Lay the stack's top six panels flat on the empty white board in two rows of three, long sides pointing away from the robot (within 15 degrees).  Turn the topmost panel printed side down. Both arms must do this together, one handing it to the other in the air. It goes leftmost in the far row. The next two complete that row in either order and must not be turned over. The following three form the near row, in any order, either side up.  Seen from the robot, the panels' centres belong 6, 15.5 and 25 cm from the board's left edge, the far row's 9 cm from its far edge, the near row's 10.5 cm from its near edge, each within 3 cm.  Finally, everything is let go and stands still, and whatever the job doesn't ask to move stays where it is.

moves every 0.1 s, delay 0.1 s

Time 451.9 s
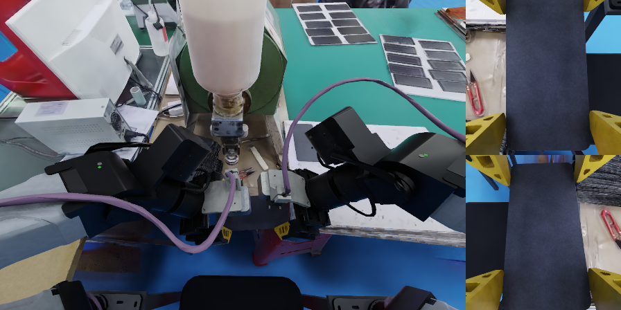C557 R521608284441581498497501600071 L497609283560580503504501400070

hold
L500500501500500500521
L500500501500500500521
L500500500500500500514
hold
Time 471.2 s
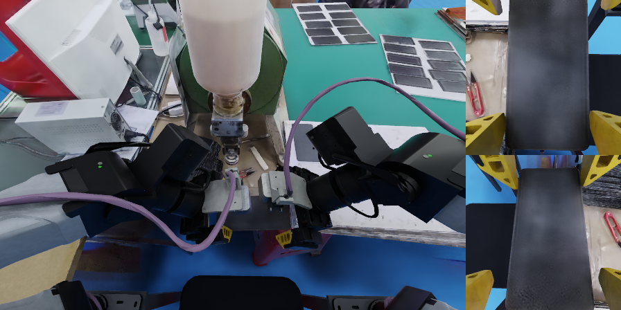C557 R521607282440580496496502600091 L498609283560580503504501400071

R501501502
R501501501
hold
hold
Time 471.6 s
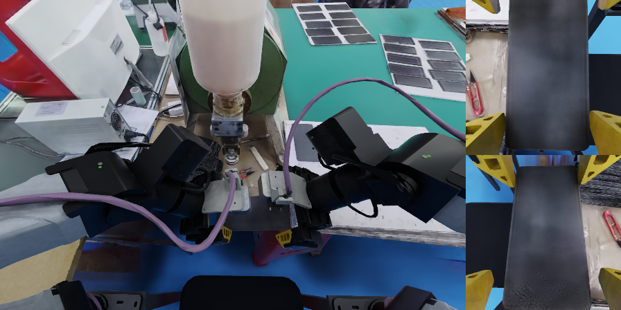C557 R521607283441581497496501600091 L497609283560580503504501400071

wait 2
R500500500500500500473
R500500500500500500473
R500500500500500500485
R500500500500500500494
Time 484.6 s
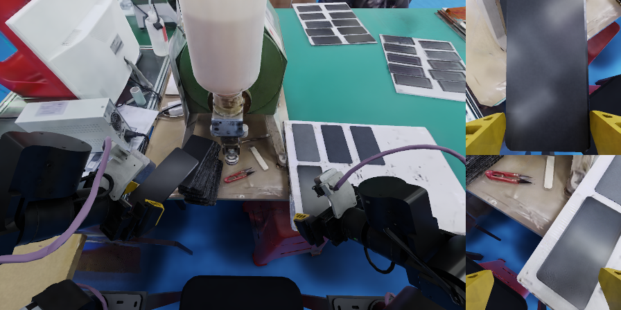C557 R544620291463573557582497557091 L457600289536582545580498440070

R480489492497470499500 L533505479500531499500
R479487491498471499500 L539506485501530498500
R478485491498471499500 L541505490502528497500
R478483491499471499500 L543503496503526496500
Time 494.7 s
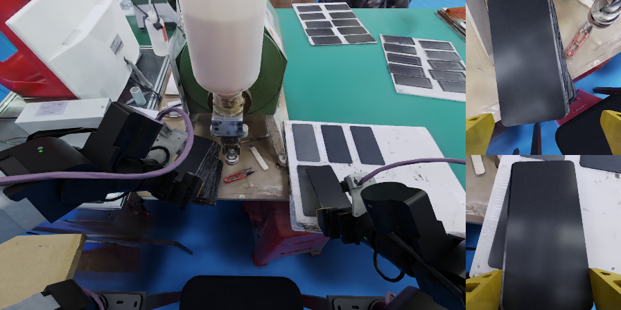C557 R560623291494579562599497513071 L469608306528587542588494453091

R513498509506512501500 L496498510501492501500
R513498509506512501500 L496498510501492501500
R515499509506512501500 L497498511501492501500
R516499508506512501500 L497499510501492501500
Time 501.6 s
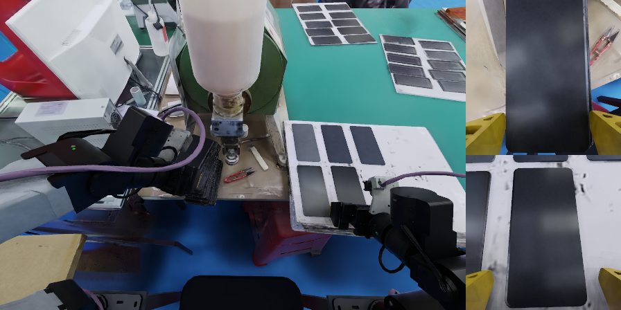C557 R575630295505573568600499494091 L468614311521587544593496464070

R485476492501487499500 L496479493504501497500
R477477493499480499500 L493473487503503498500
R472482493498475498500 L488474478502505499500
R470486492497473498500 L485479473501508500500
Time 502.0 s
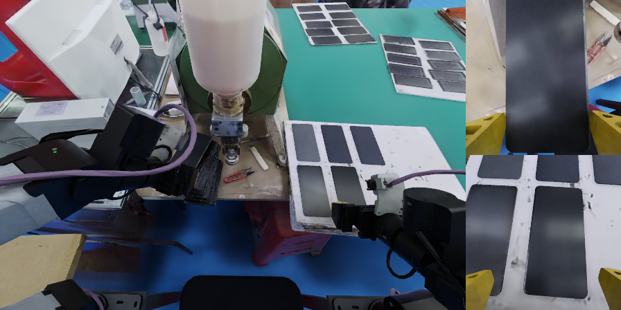C557 R571624294496570571600499506091 L467609309524585548593495463070

R468486492497472498500 L483482470501510500500
R468485493497472498500 L482487467500511501500
R467485493498472499500 L485491464499514502500
R467485493498471499500 L489493462498517502500
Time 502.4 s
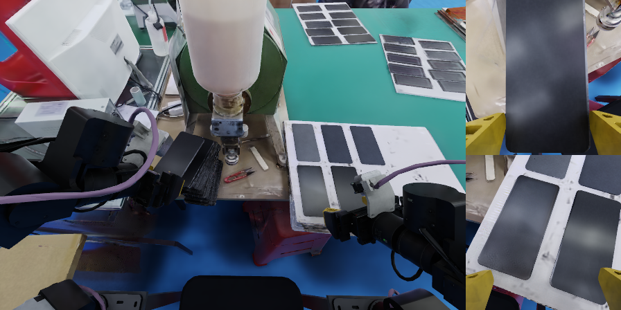C557 R563621292480573565595497532091 L462603302528583549590495456070

R467484493498471499500 L499497463499522501500
R467483493499471499500 L507499465499526501500
R467482493499471499500 L518503471500528501500
R468483492499471499500 L526504475500530500500
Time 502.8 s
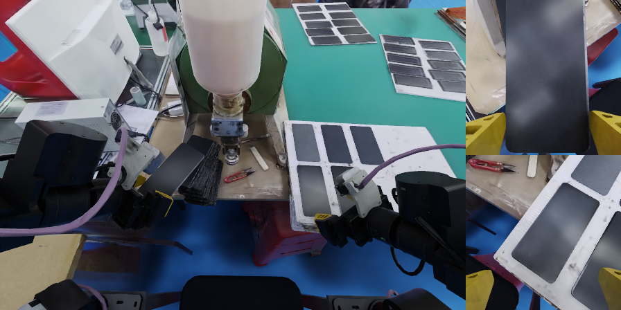C557 R554618290465575556582496557091 L461601293536582543580496441070

R468482492499471500500 L533505480501530500500
R468482491498471500500 L537506484502529499500
R468481490498471500500 L539506489503528498500
R468481490498471500500 L540504492504527497500
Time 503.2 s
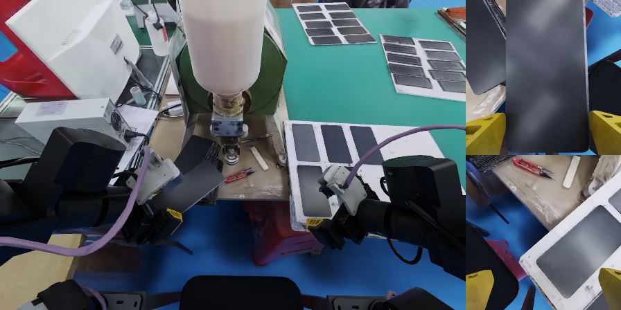C557 R546614289453577543564496577091 L469604287545584531561496421070

R468481489498471500500 L541502495504526496500
R469481488498471500500 L542501495504526496500
R469480487498471500500 L542499496505526495500
R472482487498472500500 L542494498505525494500
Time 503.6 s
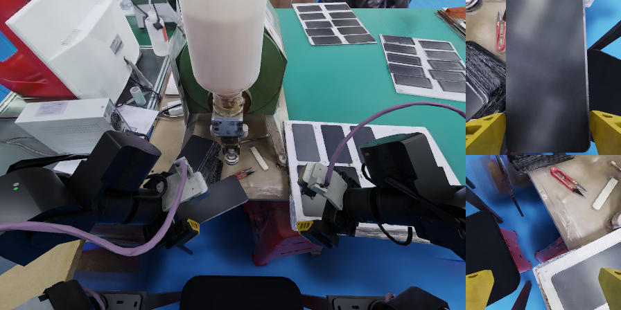C557 R537611288446580526540497592091 L479609285550585519541496409070

R480487488497479501500 L534488500506519493500
R483488488497482501500 L532485501506517492500
R485489488497484501500 L529486499505516493500
R484488488497484501500 L528488499504515494500
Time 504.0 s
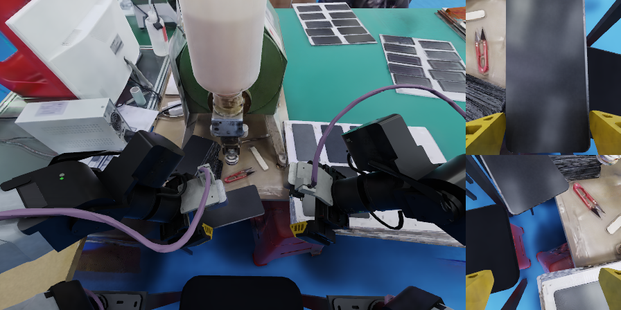C557 R531608287442580514521498598091 L487611284554584511525497403070

R486489489497486501500 L526489499503514494500
R490491490497489501500 L521488498503511494500
R492491490497490501500 L519488498503510494500
R492491491496491501500 L519488498503510495500
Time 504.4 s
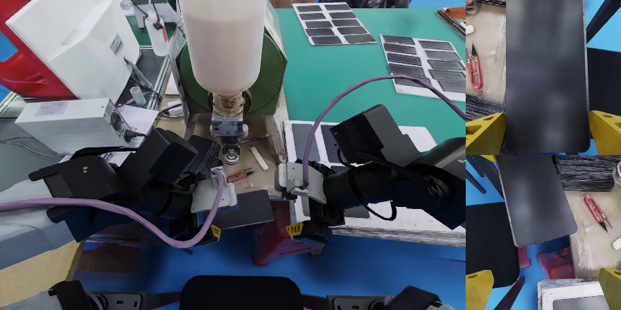C557 R527606286442581507509498600091 L491612284555583507516498401070

R491491491496491501500 L520488499503510495500
R490491491496491501500 L520489499502510495500
R492492490496492501500 L518489498502509495500
R494493491497494501500 L515488498502507495500
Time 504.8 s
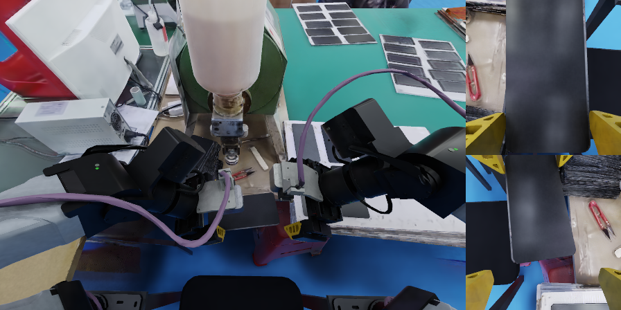C557 R525605286442581502502498600091 L494612284556583504510499400070

R496494491497496501500 L513487498502506495500
R497494492497497501500 L512487498502505495500
R497494492497498501500 L511487499501504495500
R498494493497498501500 L511487499501504495500
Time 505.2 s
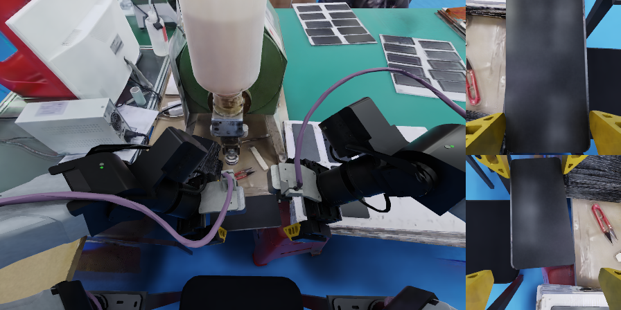C557 R525604285442581501499499600091 L495612284556583503507499400070

R498495494497498501500 L511488499501504495500
R499497496 L509490499501503496500
R499499497 L505494498
L502498499
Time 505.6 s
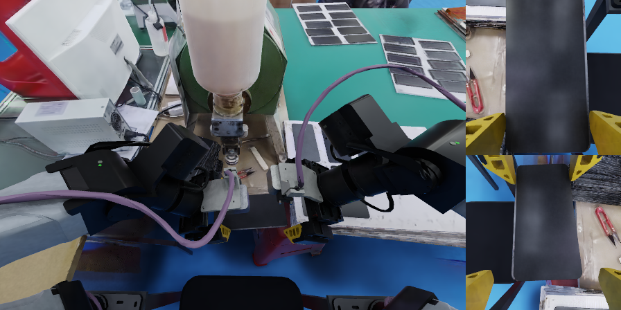C557 R524603284441581498497501600091 L497609284559580503505500400070

hold
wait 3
R497504501
R495508502
R493510502
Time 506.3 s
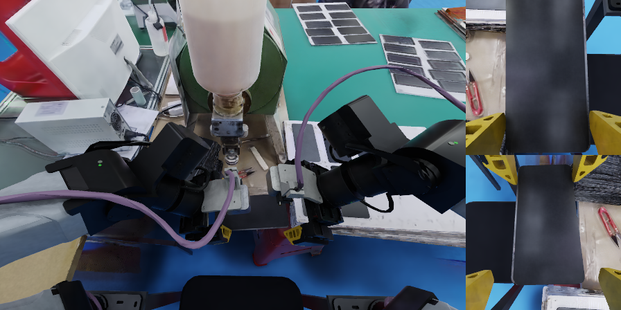C557 R524603283441581497496501600091 L497609283560580502504500400070

R494512502
R496514501
R498513502
R498513502
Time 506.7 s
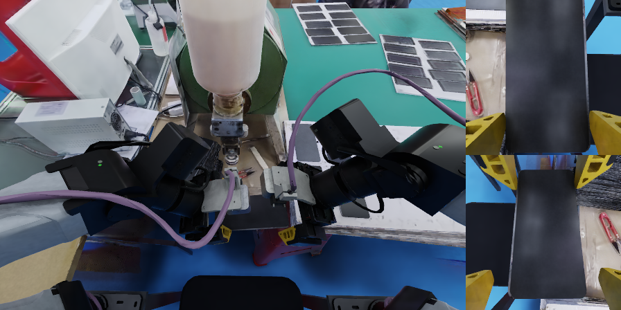C557 R521605283440580496495501600091 L497609283560580502504500400070

R497513502500503499500
R498512501499503499500
R500510502500503498500
R502508503500503498500
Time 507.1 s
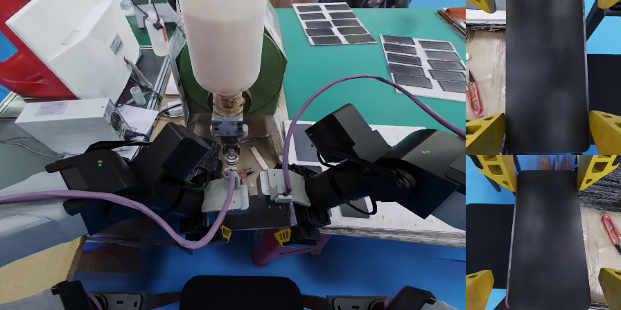C557 R520606283440580496495501600091 L497609283560580502504500400070

R503508502500502498500
R503509502500502498500
R503508502500502498500
R503507502500502498500
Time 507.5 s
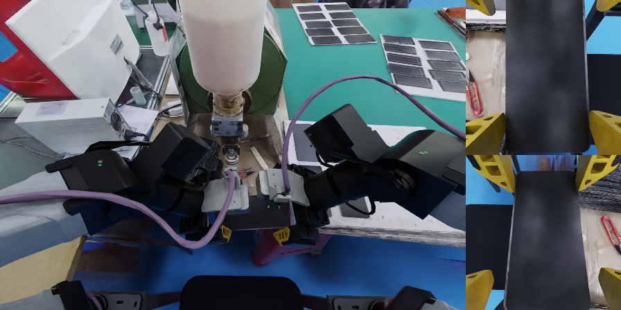C557 R520607283440580496495501600091 L497609283560580502504500400070

R503505502
R502503502
R502502501
hold
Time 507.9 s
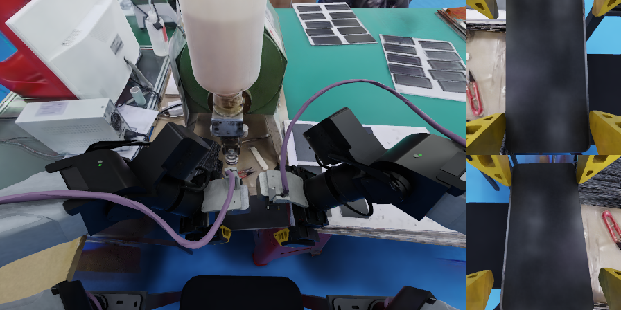C557 R520608284441581497496501600091 L497609283560580502504500400070

hold
hold
R500499500500500500473
R500499500499500500473
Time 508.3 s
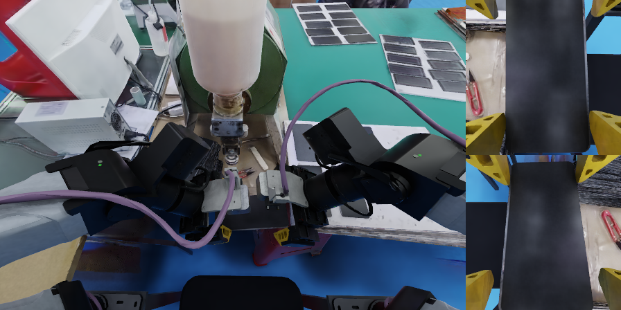C557 R520608284441581497497501600084 L497609283560580502504500400070

R500499500500500500486
R500499500500500500493
R500499499500500500493
R500499500500500500493
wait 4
L500500500500500500521
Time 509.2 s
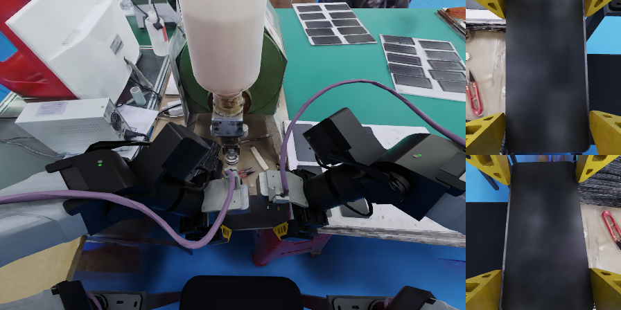C557 R520608284441581497497501600071 L497609283560580502504500400070

L500500500500500500521
L500500500500500500514
hold
hold
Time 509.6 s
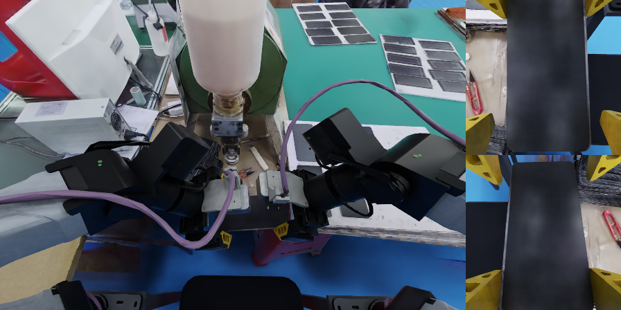C557 R520609284441581497497501600071 L497609283560580502504500400091

hold
R506498501 L495498500
R513497501 L490497499
R523497501500504501490 L483494499
R530497500501508501490 L476491497
R534498498502512502504 L471489496
R535502496501516502500 L470490493
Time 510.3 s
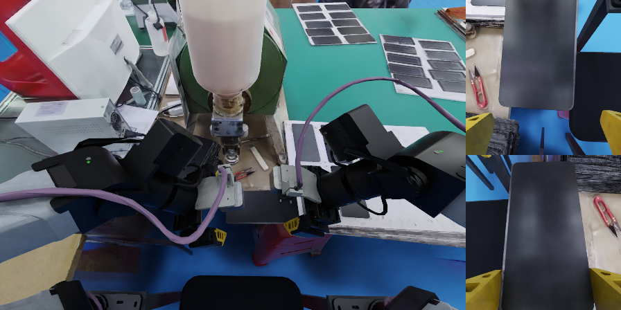C557 R527608286442581502505501600071 L494607285560580504505501400091

R534505498501519502490 L470493491498503500500
R534507500501522502490 L470496489497503501500
R533508503501524502504 L470497488497503501500
R533507505502525502500 L470496488497504500500
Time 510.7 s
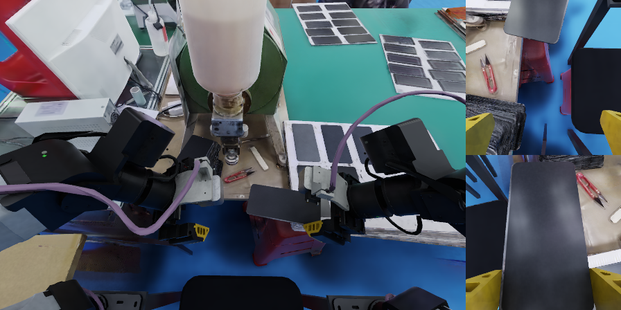C557 R539609285442580515525500597071 L485604286560580506507503400091

R532507507502526501490 L470496488496504500500
R532508507503526501490 L471496487496504500500
R533508508503526501504 L476496487496504499500
R534509508503527502500 L480494487497504498500
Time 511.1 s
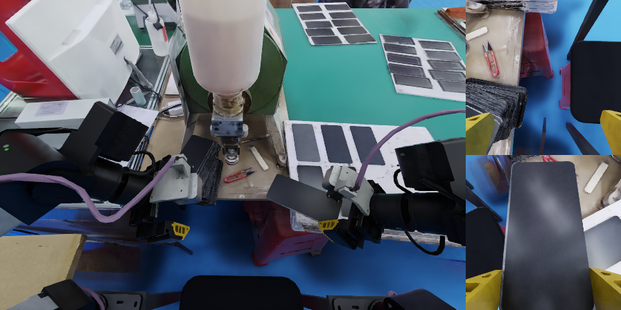C557 R549611286448579532550499586071 L476603286558581505507502400091

R534509508503527502490 L488494488498504498500
R533509508503526501490 L494495489498504498500
R533509508503526501504 L498495490498503498500
R534509509503526501500 L499496491498502498500
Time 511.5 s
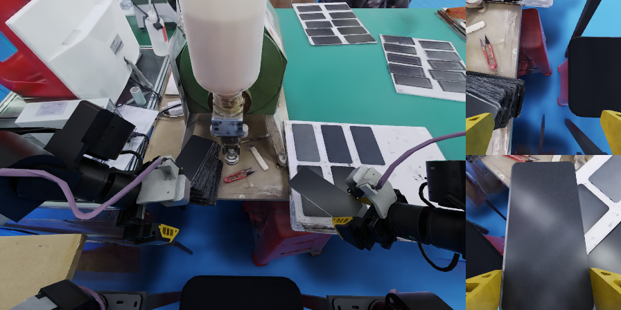C557 R559614287458578546573498569071 L473602285558581504505501400091

R535510509503526501500 L499496492499502497500
R535510509504526501490 L499496493499502497500
R535510509504526501490 L499497494
R535511509505526500504 L499499495
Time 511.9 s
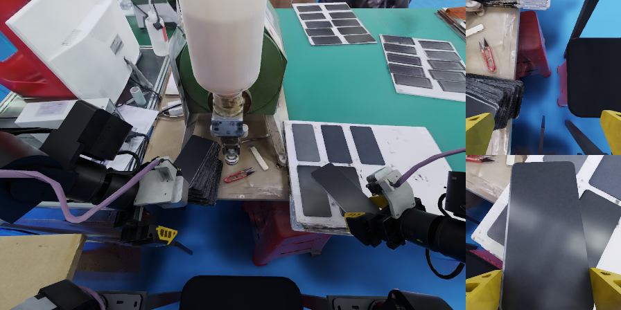C557 R570617289471577557589499546071 L473601284559580503504501400091

R536510509505526500500 L500501497
R537509510505526500500 L500501498
R538509510505525500490
R538509510505523499490
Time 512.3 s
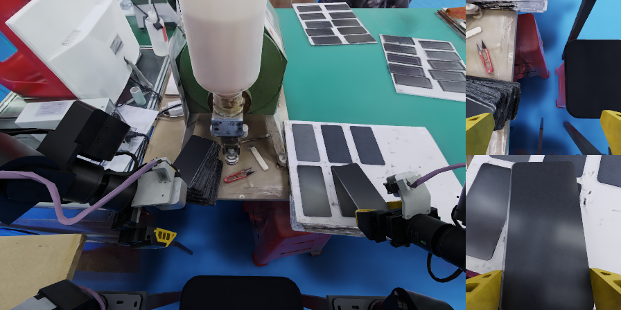C557 R580620290487576564598499521071 L473601283560580502503500400091

R537511510505520499504 L499502500
R535511510505517498500 L499502500
R526507509505512498500 L499502500
R523505509505506497490 L500502500
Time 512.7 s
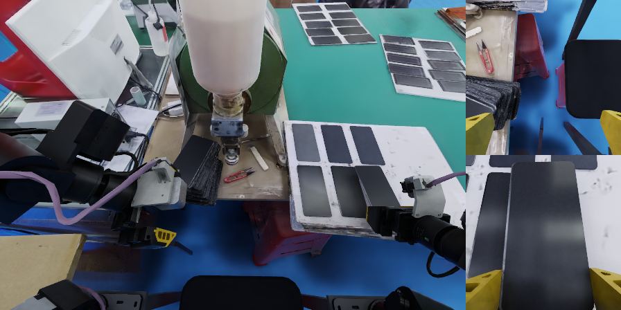C557 R590625291500576565600500500071 L473601283560580502503500400091

R521504509505503497490 L500502500
R519506508505501498504 L500502500
R512507507504498498500 L500502500
R508505507505496498490
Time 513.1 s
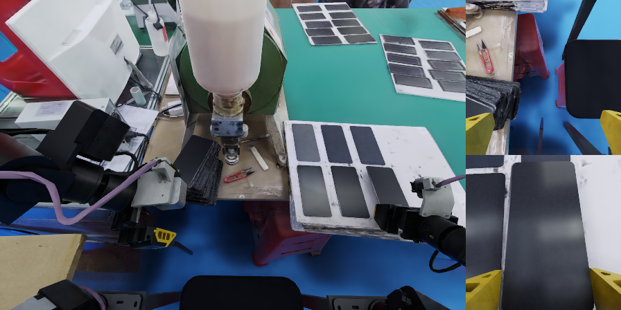C557 R597627292505576565600500491071 L472601283560580502503500400091

R506504508505496497490
R504504507505496497504
R502504506505496497500
R501505505505497498490
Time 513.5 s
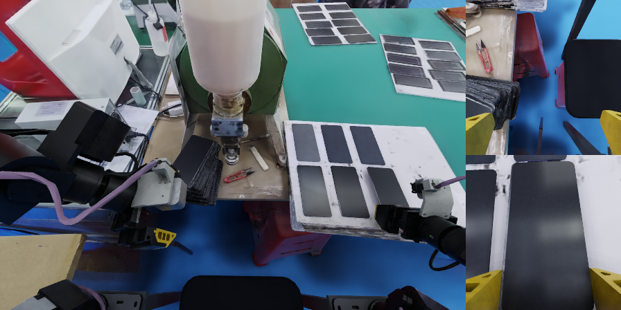C557 R598630293505576565600500492071 L472601282560580501503500400091

R501505505504497498490
R500504505504497498504
R501501505504497498500
R501500504504498498490
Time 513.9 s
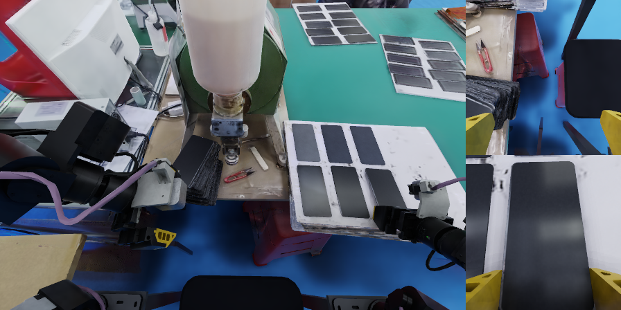C557 R598632293505575565600500493071 L472601282560580501503500400091

R500500503503498499490
R500499503503498499504
R500499503503498499500
R500500503503498499500
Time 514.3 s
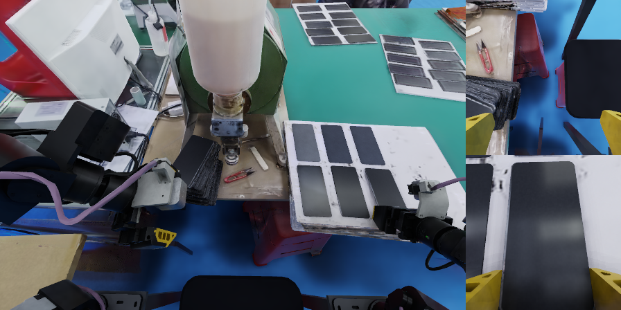C557 R599632293504575566600500493071 L472601283560580502503500400091

R499500502502498499490
hold
R500498501501500499504
hold
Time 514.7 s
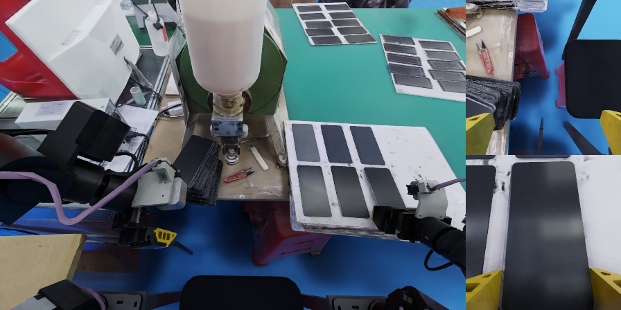C557 R598632294504574567600499495071 L472601283560580502503500400091

R500499500500500500490
hold
R500501499499500500504
hold
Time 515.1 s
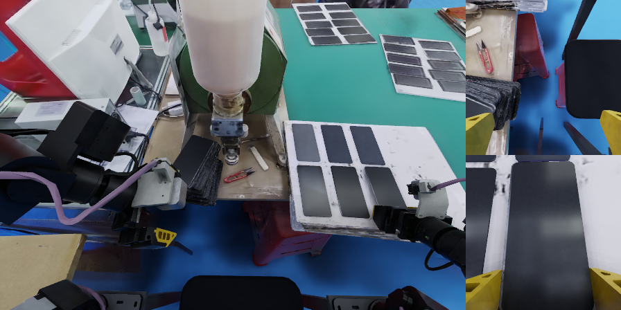C557 R599632294504573568600499495071 L472601283560580502503500400091

R500501500499500500521
R500501500500500500520
R500501500500500500513
hold
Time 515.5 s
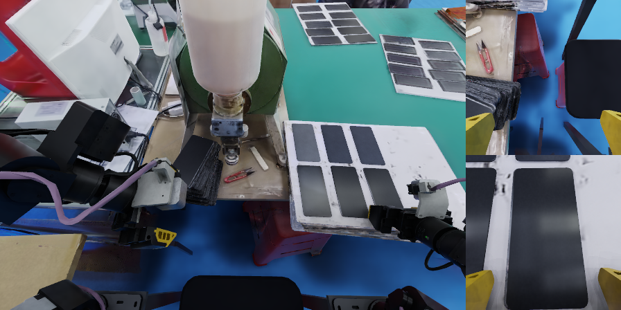C557 R599632294504573568600499495090 L472601283560580502503500400091

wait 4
R500495499
R500489499
R498475499
R497461501
R491446504
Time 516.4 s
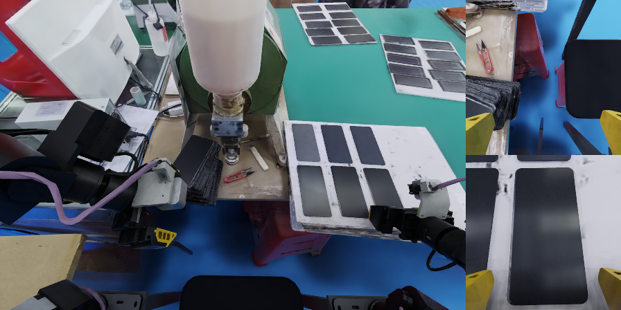C557 R598629294504573568600499495090 L472601283560580502503500400091

R483443502
R476446500496502502500
R475448497495504503500
R480458494494506503500
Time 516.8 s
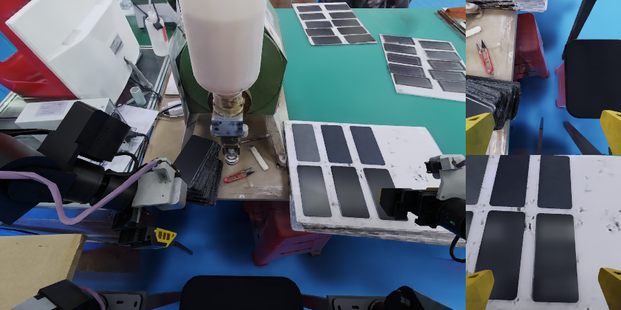C557 R593609298502570572600496501090 L472601283560580502503500400091

R486466493494508503500
R495482491494508502500
R500492492496508501500
R504500493496507501500
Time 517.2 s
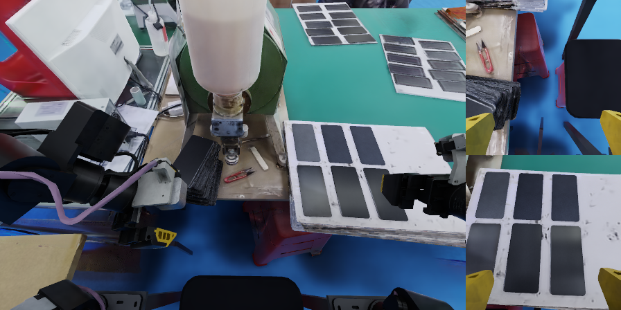C557 R587598298501570571600498500090 L472601283560580502503500400091

R504500495497505500500
R503498497498504500500
R503497498499503499500
R502495499
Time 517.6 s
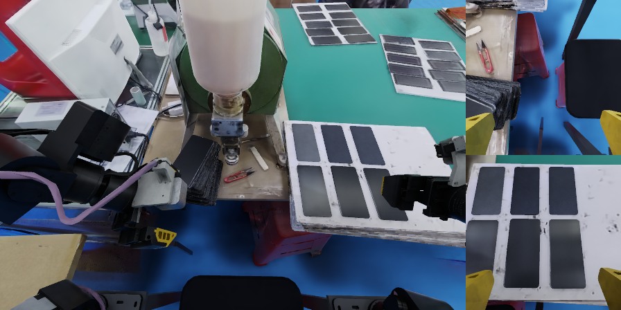C557 R587599297503573568600499497090 L472601283560580502503500400091

R501495500
R501496500
hold
hold
